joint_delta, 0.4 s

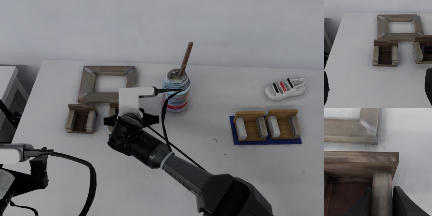R joints 57 149 -139 -38 59 63, 436 145 63, 68 5 -73, 9 -100 1, 16. L joints 7 30 -41 -4 45 2, 201 313 275, 87 8 -48, 9 -100 -2, 84. Camera -5 38 762, 56 3 -83, 6 -100 0

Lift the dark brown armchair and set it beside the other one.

R498482518468503506484 L505520496510468511501
